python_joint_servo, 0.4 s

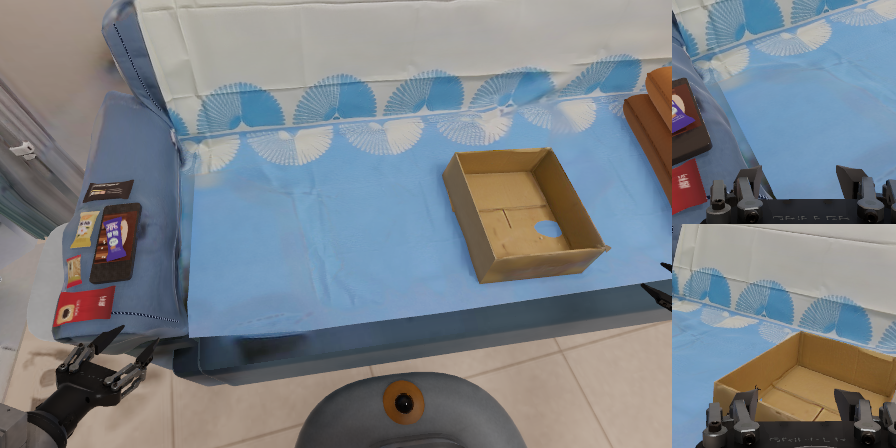R joints -102 61 95 111 30 -23 -75, 320 -441 220, 82 48 -30, 51 -86 4, 62. L joints 138 -44 -112 -121 -49 33 48, 330 464 230, 74 -26 -62, -42 -90 -13, 61. Camera 156 161 843, 48 -6 -87, -13 -99 0
right.servo_j([-1.780, 1.064, 1.664, 1.945, 0.529, -0.408, -1.306])
right.gripper.move(0.062)
left.servo_j([2.411, -0.770, -1.959, -2.108, -0.859, 0.577, 0.835])
left.gripper.move(0.061)

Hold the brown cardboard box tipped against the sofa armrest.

right.servo_j([-1.654, 0.571, 1.237, 1.522, 0.647, -0.149, -1.403])
right.gripper.move(0.044)
left.servo_j([2.559, -0.417, -2.115, -1.982, -0.617, 0.568, 0.841])
left.gripper.move(0.030)
